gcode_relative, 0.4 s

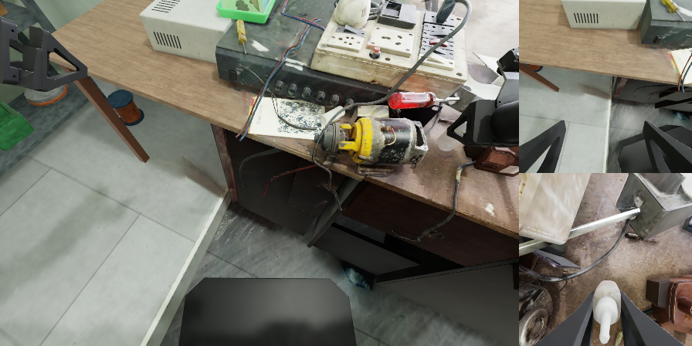R 503 -350 70, 52 -3 -85, -5 -100 0, 24. L 511 320 201, 64 -20 -74, -30 -95 0, 79. Base. Camera 217 26 410, 49 1 -87, 1 -100 0

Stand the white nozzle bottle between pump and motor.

T1 G91 G1 X2.2 Y0.6 Z-11.6 A0.1 B-0.5 C-0.3 S20.2
T2 G91 G1 X0.0 Y0.0 Z0.0 A0.0 B0.0 C0.0 S79.6
